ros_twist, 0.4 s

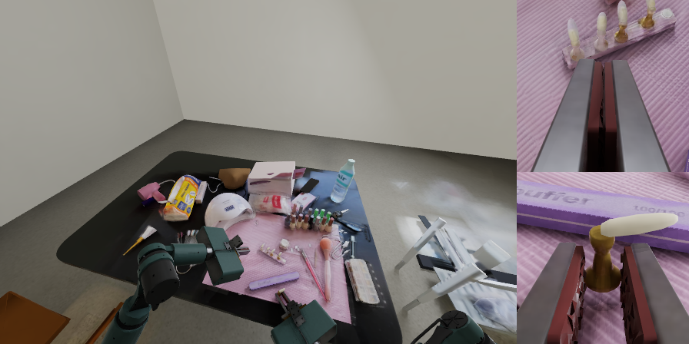R 351 -74 16, 84 43 -33, 46 -89 0, 10. L 448 39 111, 39 -63 -67, -86 -51 -2, 0. Base. Camera 156 0 654, 79 -1 -61, -1 -100 0

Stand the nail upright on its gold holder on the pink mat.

right_twist: {linear: {x: 0.001, y: 0.000, z: -0.007}, angular: {x: 0.00, y: -0.01, z: 0.00}}
right_gripper: {position: 0.000}
left_twist: {linear: {x: 0.000, y: 0.000, z: 0.000}, angular: {x: 0.00, y: 0.00, z: 0.00}}
left_gripper: {position: 0.000}
cmd_vel: {linear: {x: 0.000, y: 0.000}, angular: {z: 0.000}}
